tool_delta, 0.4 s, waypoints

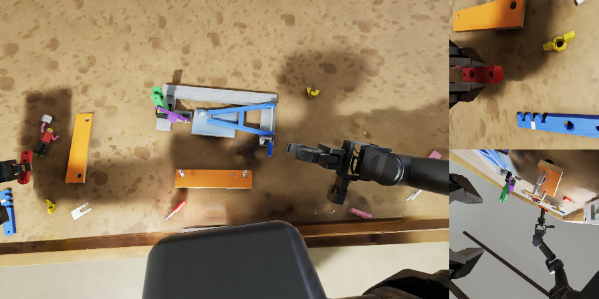R 182 669 211, -99 -13 11, 6 -86 -50, 71. L -605 772 191, -12 93 35, -98 -5 -19, 26. Camera 848, 0 95 31, 100 0 0

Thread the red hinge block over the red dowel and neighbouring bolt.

R500500500500500500501 L505393442520507549485
